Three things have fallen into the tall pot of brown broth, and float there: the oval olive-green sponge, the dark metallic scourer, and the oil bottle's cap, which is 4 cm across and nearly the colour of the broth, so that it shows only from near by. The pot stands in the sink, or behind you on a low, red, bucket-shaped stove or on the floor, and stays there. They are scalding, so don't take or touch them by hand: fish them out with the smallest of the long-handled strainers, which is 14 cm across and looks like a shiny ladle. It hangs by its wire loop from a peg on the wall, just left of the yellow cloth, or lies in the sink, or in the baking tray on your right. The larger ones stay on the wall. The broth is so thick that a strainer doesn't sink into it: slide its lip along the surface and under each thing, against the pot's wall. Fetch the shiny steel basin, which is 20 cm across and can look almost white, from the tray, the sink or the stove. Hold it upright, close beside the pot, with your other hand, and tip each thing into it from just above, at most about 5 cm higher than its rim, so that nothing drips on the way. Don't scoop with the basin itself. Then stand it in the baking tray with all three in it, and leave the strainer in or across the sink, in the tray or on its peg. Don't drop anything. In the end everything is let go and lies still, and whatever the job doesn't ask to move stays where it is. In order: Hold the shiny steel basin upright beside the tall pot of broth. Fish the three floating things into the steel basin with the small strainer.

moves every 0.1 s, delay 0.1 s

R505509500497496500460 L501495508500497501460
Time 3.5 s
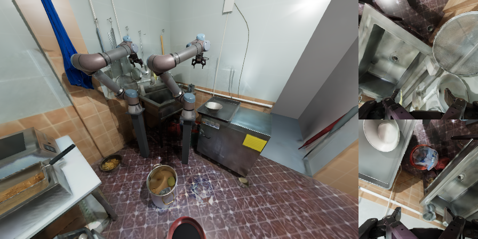C533 R557546589510588547401502517087 L376549621507588547401498517088

R510518500493492500460 L502491516501494501460
R519533499488484501460 L503484527502489502460
R527545498483479501490 L505479536502486503490
R535557495479472502462 L507474545503481504465
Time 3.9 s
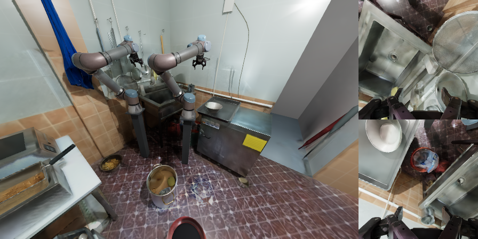C533 R560551589506591541400503508064 L377547625503588548401497511064

R541566493476467503480 L508470552504479504480
R546571489474462505495 L510466560505475505495
R549573487474460506500 L511462567506472505500
R552574484474458507500 L513460572507470506500
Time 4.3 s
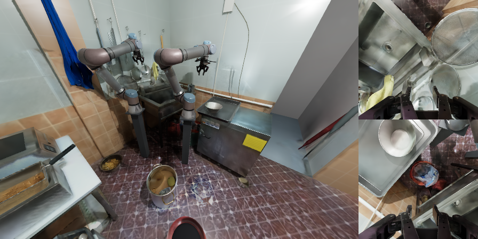C533 R570567587494597522402499480043 L378539638490586550401493492044

R553574482474458507500 L513459575509469506500
R553574480475457508500 L514460576511468506500
R553574479476457509500 L514460576512468506500
R553574478477456510500 L514462575514468506500
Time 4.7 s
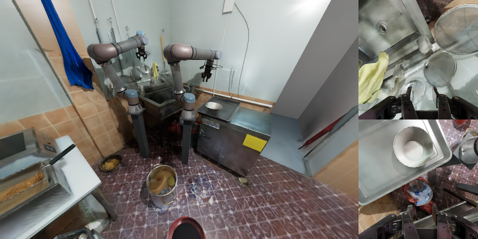C533 R583585583485599497415486449043 L381530656473581551407490466044

R553573478477456511500 L514463575515469507500
R553572478478456512500 L511469574516470507500
R554571477478456513500 L509473574517472507500
R554572476478457513500 L501485568516476506500
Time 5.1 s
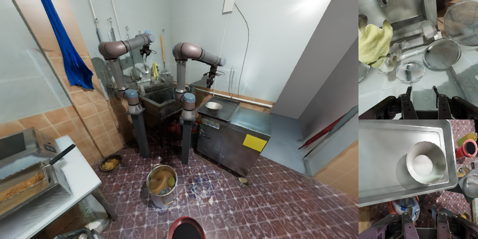C533 R595603578482594472441467427043 L384521673455573551419491442044

R554573475479458514500 L495496563514481505500
R544572472482464512500 L488506553510486504500
R535571469485471510500 L483513545508490503500
R522561471490480507500 L482516535505493502500
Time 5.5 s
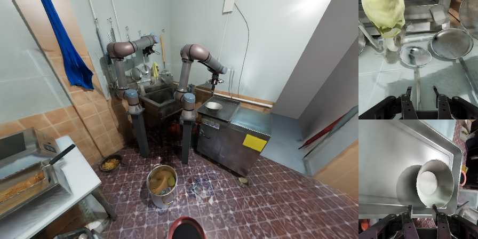C533 R607620571485586451471449419043 L383520688444565551429495429044

R513551473493487505500 L483517528503496501500
R506535480496492503500 L487513518
R503522487498496501500 L491510512
R501512493 L495506506
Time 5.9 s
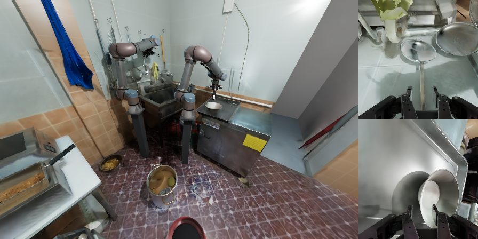C533 R610631566488583445482444419043 L379524694442564551432496427044

R501506496 L498504504
R500503498 L499503502
R500502499 L500502501
hold
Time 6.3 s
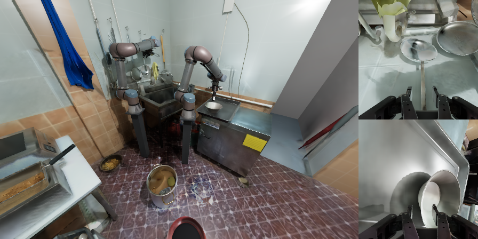C533 R611632565488583445482444419043 L378524695442564551432496427044

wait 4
R500505496 L498504502501497501500
R499510492 L496507504501494501500
R498516488 L492514508501490502500
R497520486 L488518511501488503500
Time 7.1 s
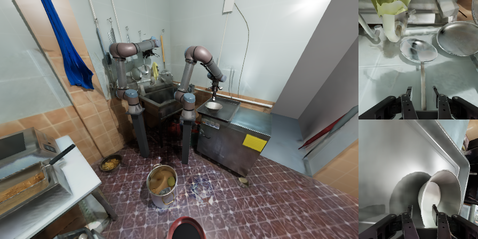C533 R610634564488583445482444419043 L378526695440563549434496425044

R497521485 L485520513501489502500
R497522484 L482521514501492502500
R497519486 L483518512501495501500
R498517488 L485515510501497501500
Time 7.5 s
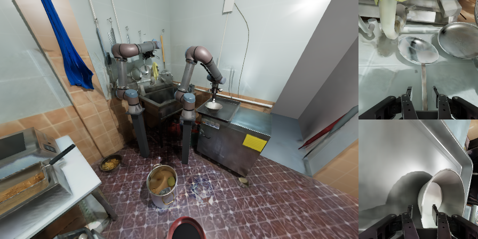C533 R610639560488583445482444419043 L374531698435562544441495420044

R498513491500500500460 L488511507501498500460
R499509494500500500460 L492507505500499500460
R499506496500500500460 L495504503500499500460
R500503498 L497502502
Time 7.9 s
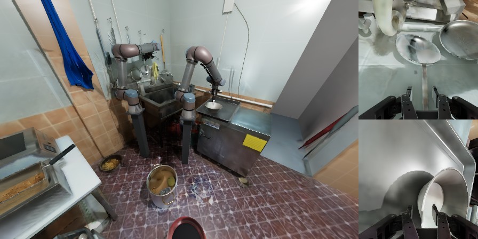C533 R609642558488583445482444419037 L372533700434561544442495419035

R500502499500500500463 L499501501500500500466
R500501499500500500480 L499500501500500500480
R500500500500500500490 L500500501500500500483
R500500500500500500490 L500500500500500500483
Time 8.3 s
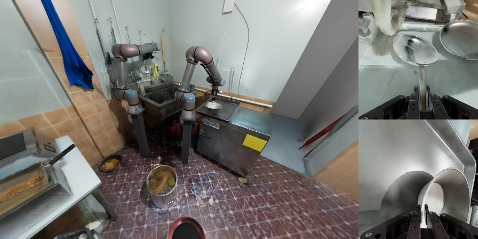C533 R609643558488583445482444419010 L371534700434561543442495419017

R500500500500500500490 L500500500500500500483
hold
R500497500 L501496500
R500493500 L501493499
R499489500 L503488497
R500484500 L504485495
R501480501 L508486489
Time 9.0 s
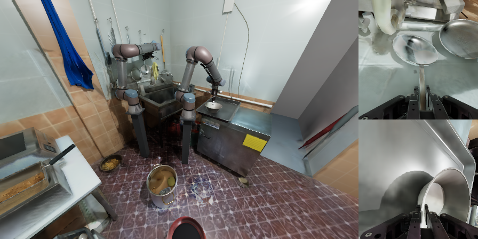C533 R609641557488582445482443420010 L372532700434561543442495419017

R501477501 L511489484500500501490
R501474501 L513491480499500501490
R501471501 L513492477
R500470501 L513495475498500502490
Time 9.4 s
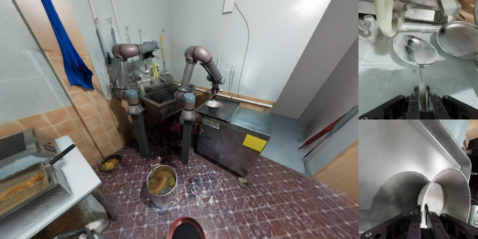C533 R609636557488582445482443420010 L374530697433561543442494419017

R500469500 L513496474
R500470500 L512494473498500502490
R500472501 L510492473
R501475501 L509490473498500502490
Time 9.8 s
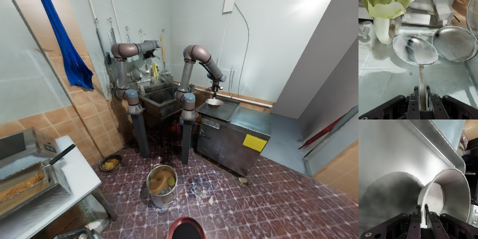C533 R609629557488582445482443420010 L377530691432561541442491419017

R501478501 L508489473
R501481501 L507489476499500502490
R500484501 L506489478
R500488501 L504492484
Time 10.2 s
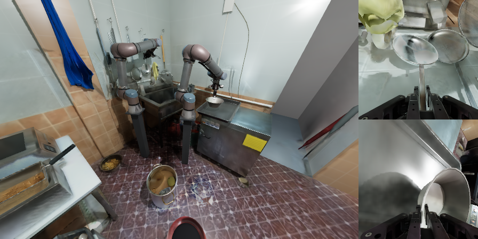C533 R609625557488582445482443420010 L379528685431560540443489419017

R500492500 L502494489
R500495501 L501496493
R500496501 L500497496
R501497501 L500497498
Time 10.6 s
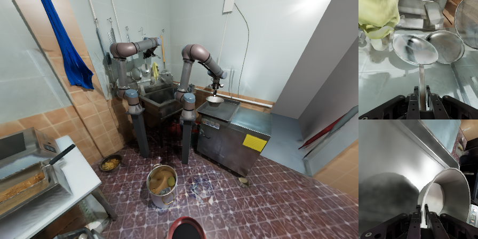C533 R609623557488582445482443420010 L380527682431560540443489419017

R501498501 L500498499
R501498501
hold
hold
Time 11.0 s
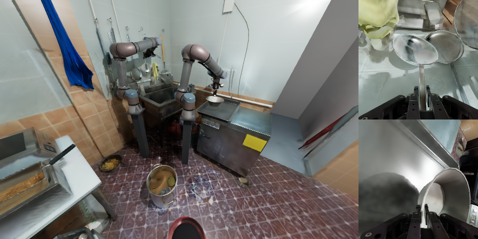C533 R609623558488583445482444419010 L380526682431560541443489419017

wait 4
R501500490500501500490 L504504487496503503490
R504499481500503500490 L508507474493506506490
R506499466500506501490 L514514451488511510490
R509498455499508501490 L519519433485515513490
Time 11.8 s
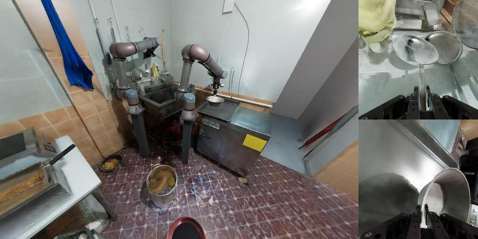C533 R610622555487583445481444420010 L381527678431559541441485421017

R510497443499510501490 L525528416481520517490
R510496434499512500490 L530535404479524520490
R509496425500514500490 L537543400479527521490
R508496419500515500490 L543549400479529522490
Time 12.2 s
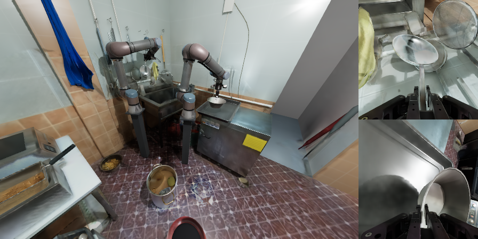C533 R612621542482582446474443422010 L388534658430556544432464436017

R506496415500516500490 L552554404481530521490
R505496413500516500490 L559556409483530519490
R503497411500517500490 L568557414485530517490
R501498411500518500490 L574556418487529515490
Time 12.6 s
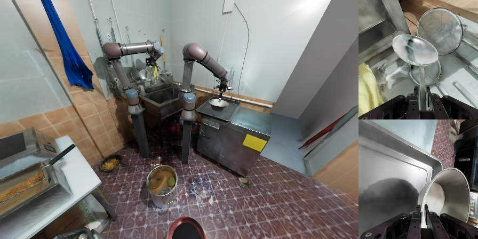C533 R614620521475583449464444426010 L402547635433552552427444462017

R500501411500519500490 L578553420489528514490
R499503411500520500490 L581551421490528513490
R498506411500520500490 L582547419492527512490
R497509411500521500490 L582545417492527512490
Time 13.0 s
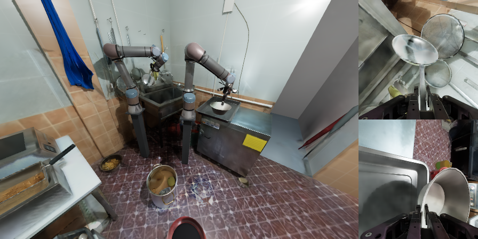C533 R614621500467583454452444433010 L421560616441551563427433485017

R496514412500521500490 L581542413493526512490
R495518413500522500490 L579539410494526512490
R493526415500522501490 L576536406495526512490
R491531417500522501490 L573534402495526513490
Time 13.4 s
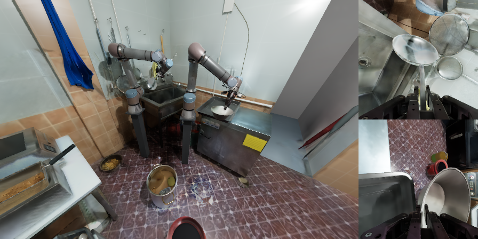C533 R614624479460583461441444442010 L441570596451549572433426505017

R489537419500522501490 L569531398496527514490
R488542422500522501490 L565529395496527515490
R486546424500521501490 L561527392497528516490
R485550426500521500490 L558525389497528517490
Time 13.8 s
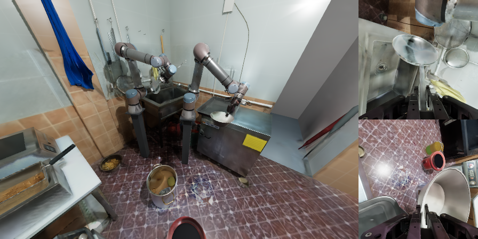C533 R612633460453583469431444454010 L458577571463547580445419521017

R484553429500520500490 L553523386498529518490
R484555430500520500490 L550522384499530519490
R484557432500519500490 L545521383500531520490
R485558433500518500490 L543521381500532521490
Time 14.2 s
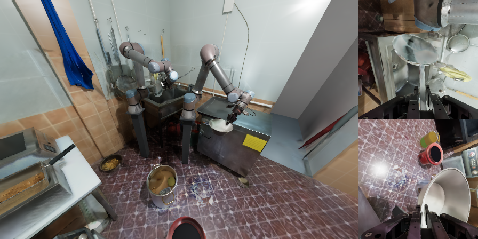C533 R608645443449583477425444466010 L471583544476544587465413534017

R486559434500517500490 L539522380501533522490
R486560434500516500490 L537523379501534523490
R487560435500515501490 L534526379502534523490
R487561435500514501490 L532528379502534524490
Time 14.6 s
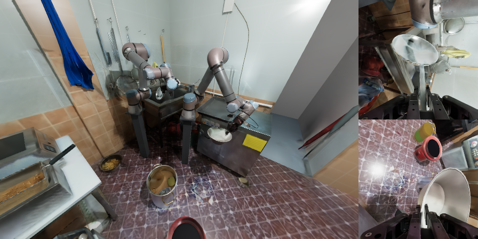C533 R605659427446583484421444477010 L481588516494540591492409540017

R487561435500514501490 L529533380501534523490
R487562435500513500490 L527537380501534523490
R486562436500513500490 L524544382499533522490
R486562436500512500490 L521550384498532521490
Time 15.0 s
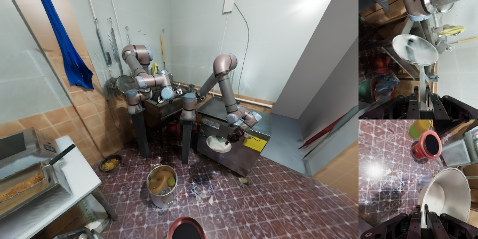C533 R603673411444582491419443486010 L488596487512540591520410538017

R484563437500512500490 L518559387496530521490
R483563438500511500490 L515565390494528520490
R480563441500511500490 L512573395492526520490
R478563443500511500490 L509579398490524520490
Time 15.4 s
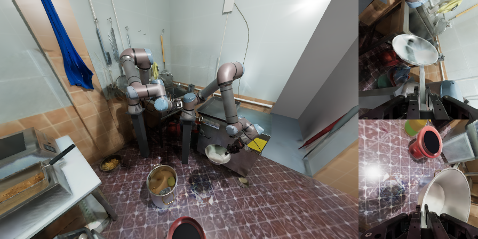C533 R599688396444583496418444494010 L492610460526547584544417533017

R476560448500510500490 L507586404487523520490
R476557452500510500490 L505591408485522521490
R481543465500507500490 L504571432488516516490
R487529477501505501490 L502549454492511511490
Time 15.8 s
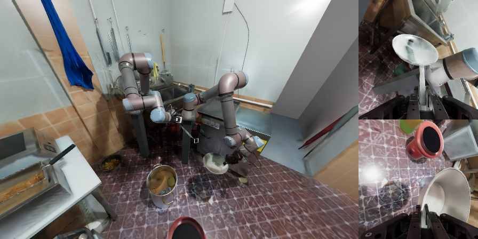C533 R594702384444583501417444501010 L494631438532561573563429531017

R492517488 L501528474495506506490
R495509494 L500515487498503503490
R497505498 L500507494
R497503499 L500504497
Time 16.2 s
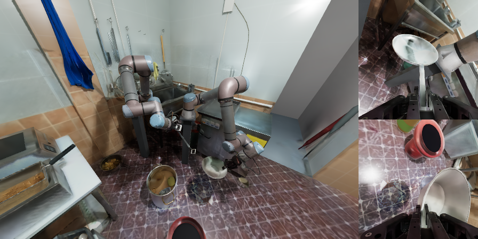C533 R593705381443582502418443503010 L495637432532565569568434531017

R498502500 L499502498
R499501501
R499500501
hold
